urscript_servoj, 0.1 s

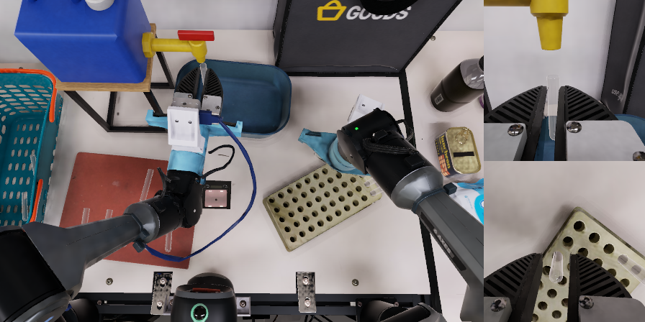R joints 20 92 -59 -11 55 54, 296 -213 210, 17 -10 -98, -44 -90 2, 25. L joints -49 110 -46 -44 -66 21, 428 47 304, 99 -13 -1, -13 -99 -1, 9. Camera 112 -23 849, 28 0 -96, 0 -100 0
servoj([0.3492, 1.5983, -1.0222, -0.1866, 0.9674, 0.9389]) # right
rq_move(190) # right
servoj([-0.8585, 1.9185, -0.7996, -0.7661, -1.1544, 0.3695]) # left
rq_move(231) # left

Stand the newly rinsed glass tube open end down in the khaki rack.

servoj([0.3519, 1.5565, -1.0713, -0.1715, 1.0475, 0.9084]) # right
rq_move(186) # right
rq_move(255) # left
